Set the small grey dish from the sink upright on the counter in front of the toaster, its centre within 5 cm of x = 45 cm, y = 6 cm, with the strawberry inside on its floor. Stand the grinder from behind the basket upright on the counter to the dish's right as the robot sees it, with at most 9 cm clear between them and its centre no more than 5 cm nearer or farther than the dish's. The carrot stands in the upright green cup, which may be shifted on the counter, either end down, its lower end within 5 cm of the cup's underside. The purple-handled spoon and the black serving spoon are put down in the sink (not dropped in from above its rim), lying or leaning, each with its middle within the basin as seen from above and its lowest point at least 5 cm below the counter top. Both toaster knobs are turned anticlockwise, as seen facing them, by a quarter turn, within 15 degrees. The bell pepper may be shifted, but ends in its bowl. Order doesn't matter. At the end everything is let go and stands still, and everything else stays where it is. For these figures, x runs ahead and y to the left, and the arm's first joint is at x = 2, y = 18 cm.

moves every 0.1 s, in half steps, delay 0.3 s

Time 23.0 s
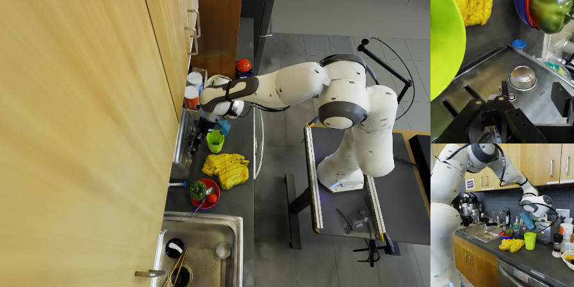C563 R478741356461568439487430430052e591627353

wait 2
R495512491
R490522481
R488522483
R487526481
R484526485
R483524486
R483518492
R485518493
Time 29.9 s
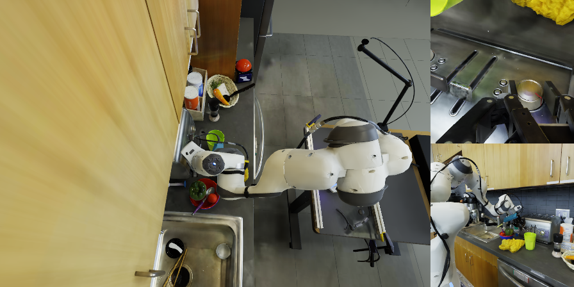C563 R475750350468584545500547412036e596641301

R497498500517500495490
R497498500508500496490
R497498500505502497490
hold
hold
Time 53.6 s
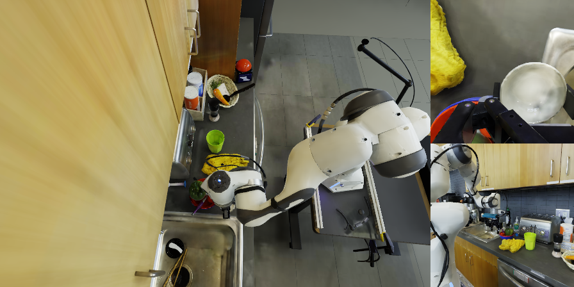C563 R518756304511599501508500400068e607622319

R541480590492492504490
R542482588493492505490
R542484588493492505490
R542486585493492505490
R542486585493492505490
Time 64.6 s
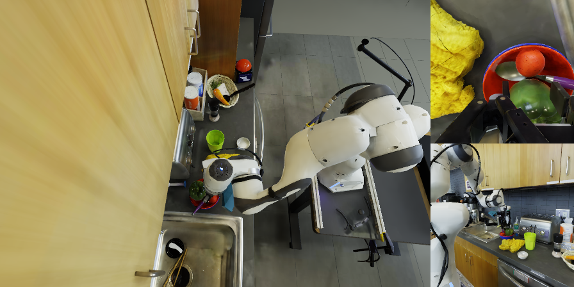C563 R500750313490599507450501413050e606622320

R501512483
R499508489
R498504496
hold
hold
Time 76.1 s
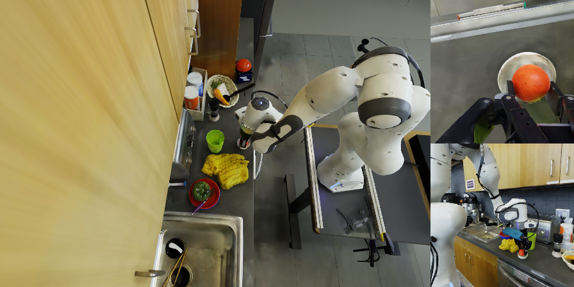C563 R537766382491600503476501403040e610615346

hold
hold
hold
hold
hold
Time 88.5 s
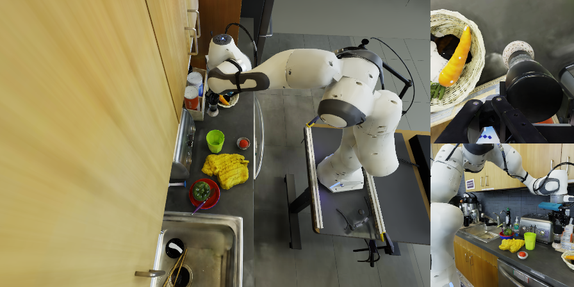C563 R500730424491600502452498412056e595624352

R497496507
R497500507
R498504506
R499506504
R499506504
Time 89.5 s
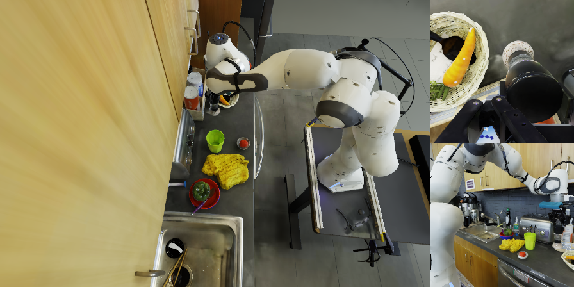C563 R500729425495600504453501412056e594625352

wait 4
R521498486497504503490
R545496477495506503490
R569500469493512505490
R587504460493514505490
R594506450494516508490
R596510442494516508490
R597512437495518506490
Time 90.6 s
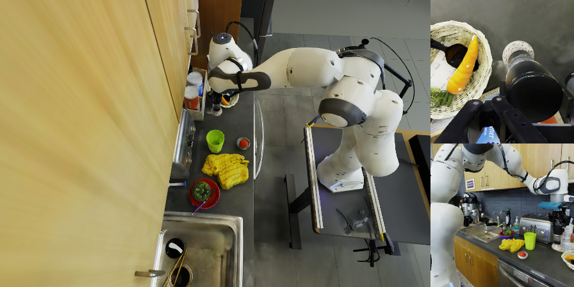C563 R506730425495600502448499414056e598622352

R596514436495518506490
R594514435495520506490
R594514435495520506490
R593514433498520506490
R590512434498520506490
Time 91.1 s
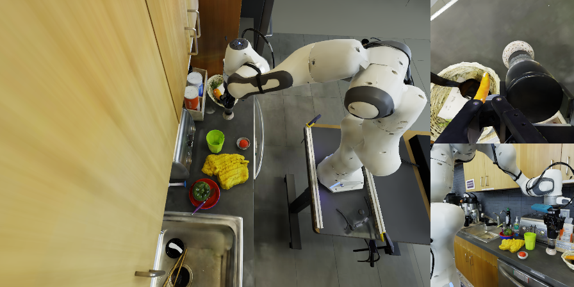C563 R522732419496600503438500422056e612615354

R562508442497514507490
R554510443497512507490
R547512448498510509490
R546516453501510506490
R533514460499508507490
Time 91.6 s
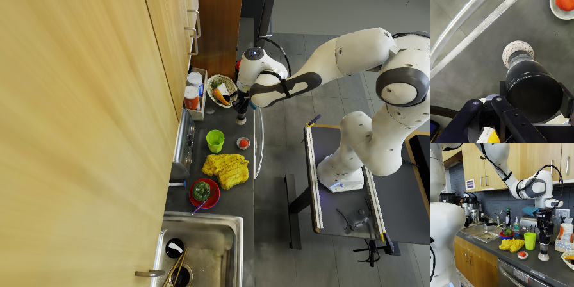C563 R536735413498600505429502430056e628610359

R519518467498504506490
R509522476497500507490
R505524481498498506490
R503528484
R503528487
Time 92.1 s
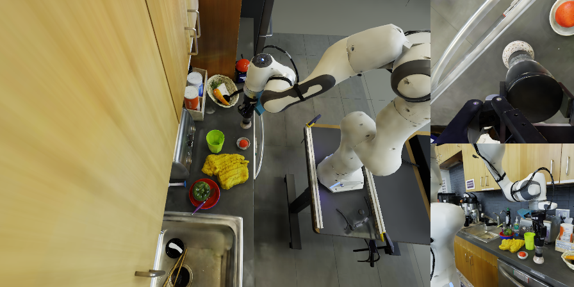C563 R542737409498600506425502434056e635610362

R502530488
R500532490
R502530491
R501526493
R501520493
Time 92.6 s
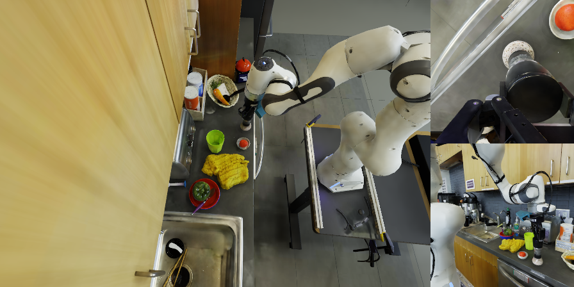C563 R542740408497600506425501434056e634610361

R499514492
R499512492
R499512492
R499512492
R501510493
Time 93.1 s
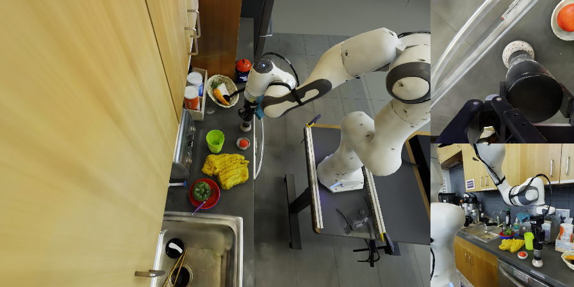C563 R543742408497600507424502435056e632610361

R502508494
R499504494
R498500496
hold
hold
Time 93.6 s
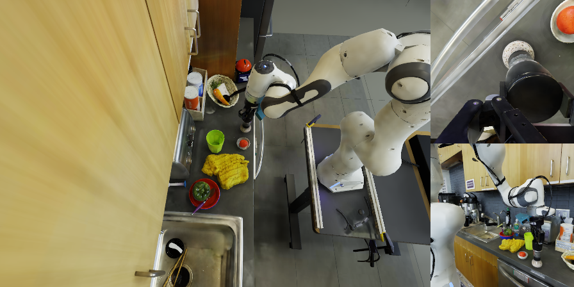C563 R543743408495600505425500433056e632610360

hold
hold
hold
R499498502500502500522
R499498502500502500522
R499498502500502500522
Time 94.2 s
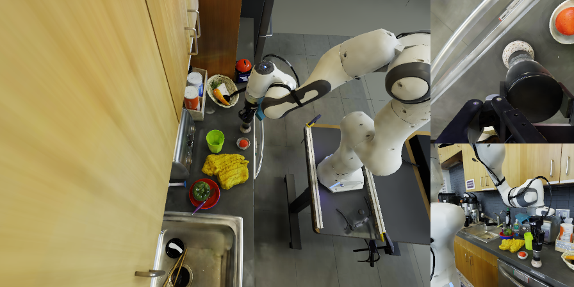C563 R543744407495600505426500433056e632610361

R500498500500502500514
R500500500500500500505
hold
hold
hold
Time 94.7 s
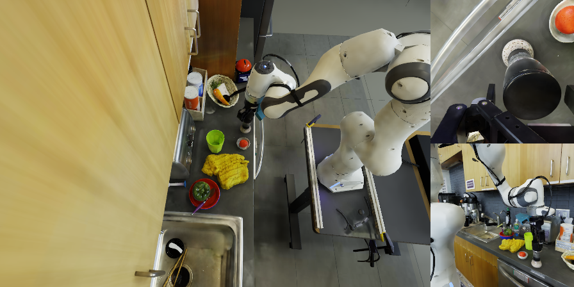C563 R542743407495600505426500433078e632610361

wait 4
R503472497
R504442495
R493438512500502500500
R483440530498504499500
R473466555498508499500
R466490570498510499500
R460514581498508499495
R455528587503506497495
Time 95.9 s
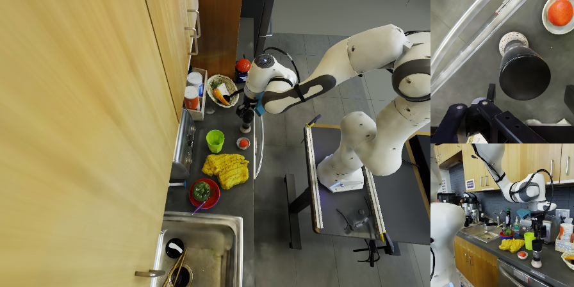C563 R539735410493600504424497435078e633610361

R448536592504506495490
R445538597507506495494
R445542600505506497489
R448544596505506497493
R450546593501504498488
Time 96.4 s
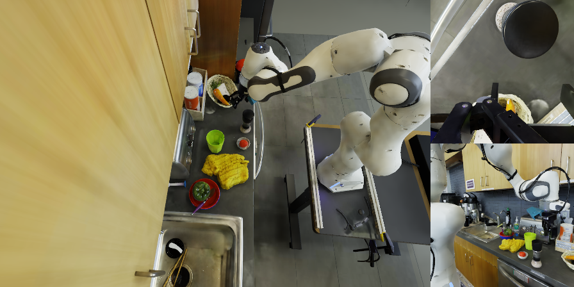C563 R531736422488599501420491441066e620613358

R450546591498504499494
R449546588497504500489
R448544586496506502494
R446546585495506503493
R446548582493504505500
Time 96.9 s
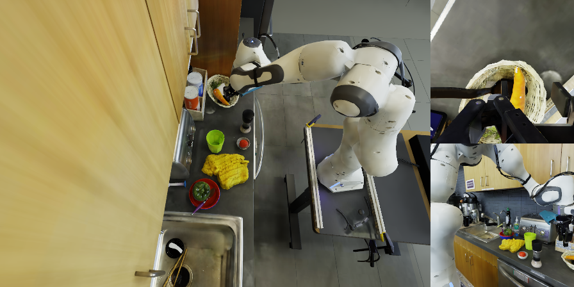C563 R522741439485599504417489446053e601621357

R461542561495502503500
R465542556495502503500
R467538548495502503500
R466536545495500503500
R475532534493500502500
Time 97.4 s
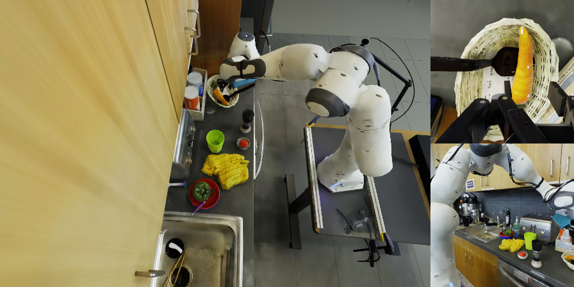C563 R514746452481598504415485450046e591630363

R479532529493500502500
R481532526493500502500
R482532522493498502500
R485532519494498501500
R488532518
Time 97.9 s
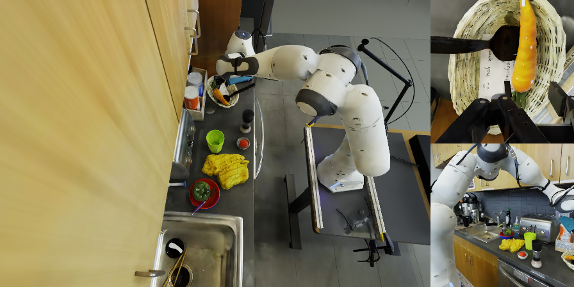C563 R510748459478597504414482452046e587635368

R489532517494498501500
R487530516493498502500
R490530515493498502500
R494526511494498501500
R495524506
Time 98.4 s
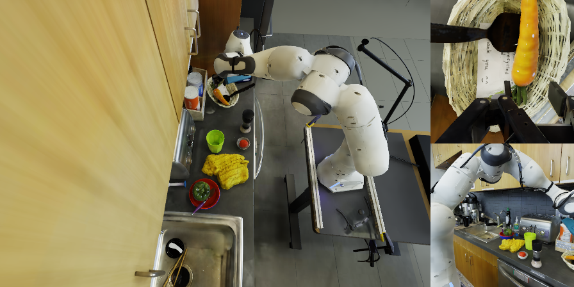C563 R507751462477597504414481453046e585638370

R497522500
R498520499494498501500
R498520499494498501500
R500518500494498501500
R502516501
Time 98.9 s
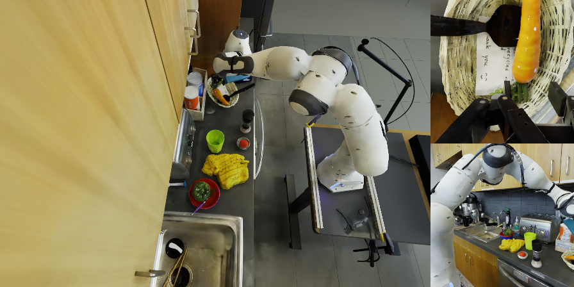C563 R507752463476597504414481453046e584640371

R502512501
R500506500
hold
hold
hold
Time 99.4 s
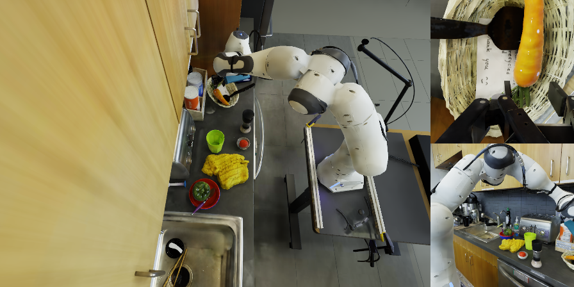C563 R507754464476597502414479453046e584641373

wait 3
R498514499
R493530499
R494530501
R492536504
R490536510
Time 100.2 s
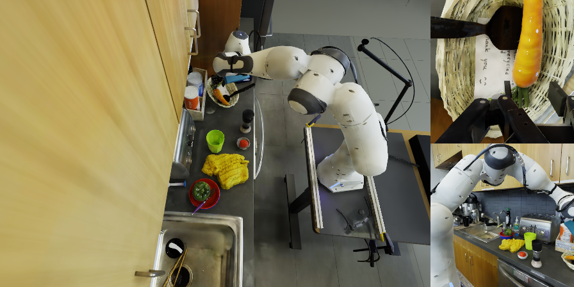C563 R506755463475597501414479453046e583642373

R488534511
R490524512
R490522515
R490518515
R490520515
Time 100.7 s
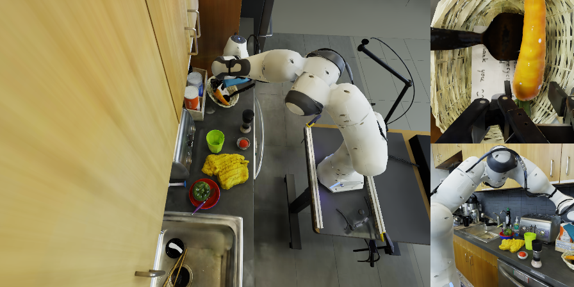C563 R505761461476597499414479453046e582644374

R490522515
R491522514
R491518514
R491512514
R493508512
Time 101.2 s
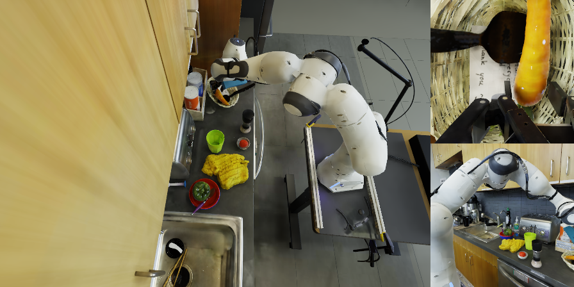C563 R505764462476597499414479453046e581647375

R494504513
R494502513
R496502512
R496504512
R497504510
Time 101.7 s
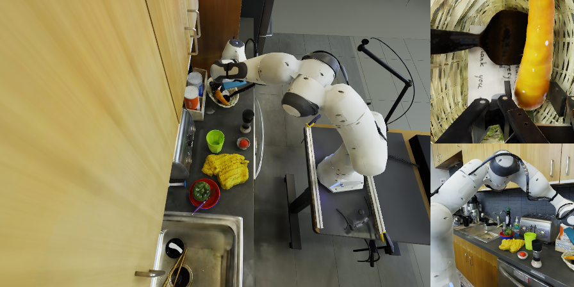C563 R504765462476597499414479453046e580648375

R498504506
R499502504
hold
hold
hold
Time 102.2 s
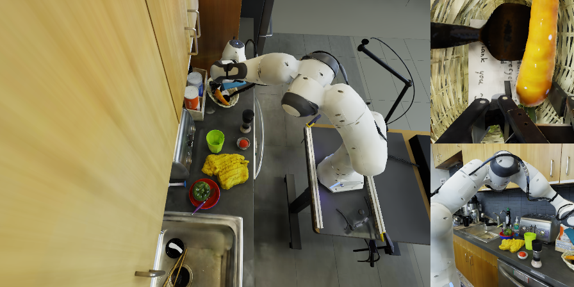C563 R504766463476597501414479453046e580648376

hold
R501500498500502500460
R501500498498502499460
R501500498498502499460
R501500498498502499466
R501500498498502499467
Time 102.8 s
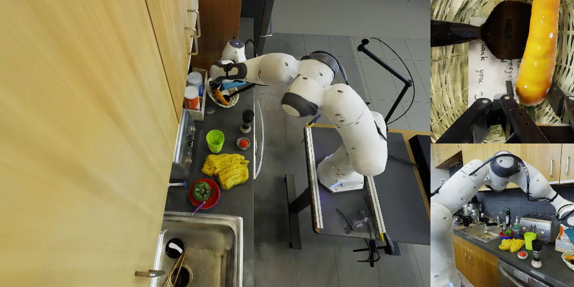C563 R503766464476597502414479453038e580648376

R501500498498502499467
hold
hold
hold
hold
R507474498
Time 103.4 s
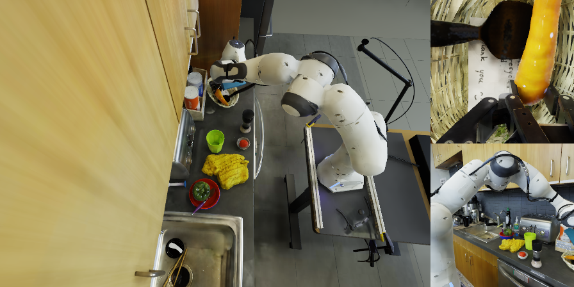C563 R503766464476597502414479453033e580648376

R510448498
R514424499
R518404494
R519394490
R521394484
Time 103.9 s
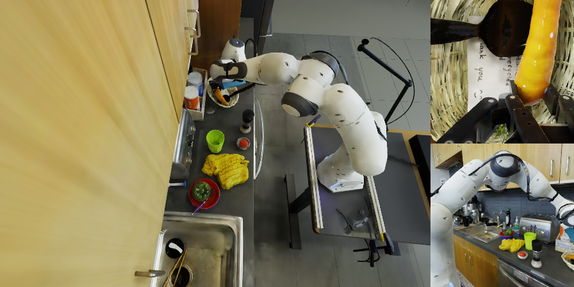C563 R503763465475597502414479454033e581647376

R521398481
R522402479
R523406478
R523406478
R522432479
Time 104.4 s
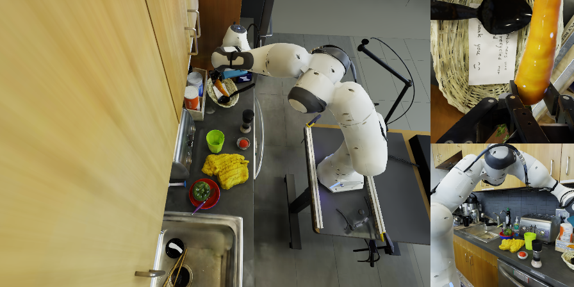C563 R503745466475597502414478454033e585640374

R521458481
R519480482
R519494482
R519498482
R515494484
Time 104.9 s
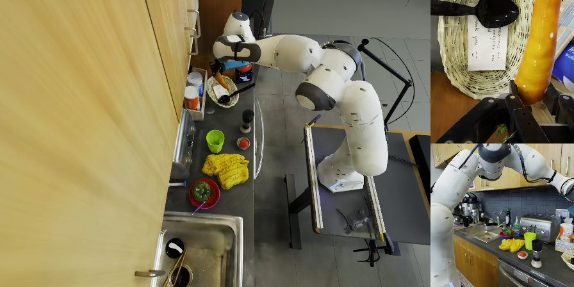C563 R503734465474597501414478454033e589635372

R512492489
R508490493
R504494498
hold
hold
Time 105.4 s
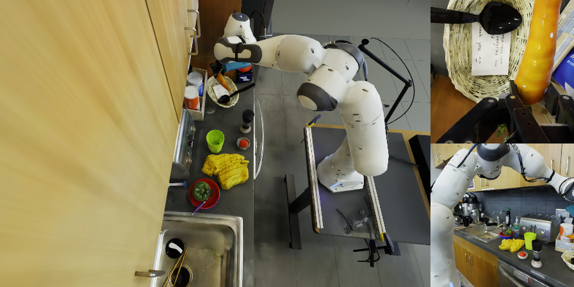C563 R506734463476597501414480454033e589634371

R497504503
R496504505
R496502505
R495502503
R495502503
R496502505
R496502505
R496502505
R496502505
R496502505
R496502505
R496502505
R496502505
R496502505
R497502503
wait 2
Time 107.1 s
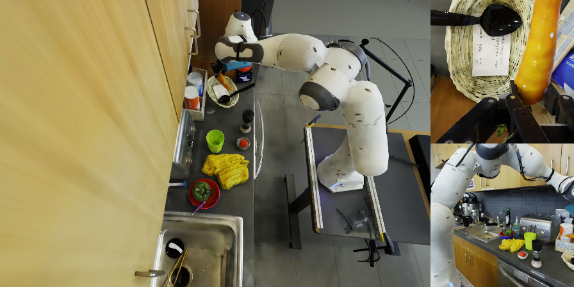C563 R506733463476597501414479454033e590633371

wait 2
R493490477513504503490
R487480453525510505490
R483478422535514505490
R487476392536516503490
R499476378536516506490
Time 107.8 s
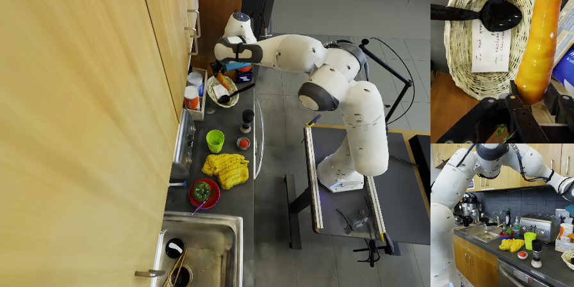C563 R504733464475597508413482453033e590632367

R510476379535516508490
R519480387535516508490
R526482392534516509490
R525484396534514509490
R523484402536514509490
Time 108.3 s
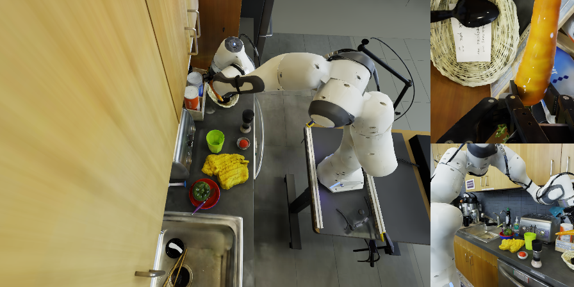C563 R496728448475589537410492457033e591627349

R521484411539514509490
R519480420545514508490
R516474426549514509490
R516468433551514510490
R516462436554514513490
